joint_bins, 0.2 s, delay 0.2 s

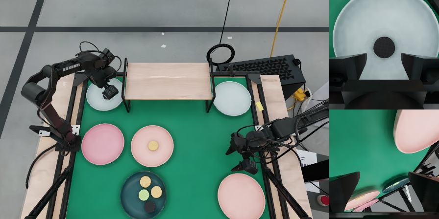R joints 20 35 17 -28 -10 30, -103 -270 82, -38 58 -72, -90 -5 44, 80. L joints 59 99 65 -57 1 15, 250 312 60, -2 0 -100, 72 70 -2, 58. Camera -281 8 1018, 41 0 -91, 0 -100 0

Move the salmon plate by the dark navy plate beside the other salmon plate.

133 142 134 111 112 146 255 128 128 128 128 128 128 188
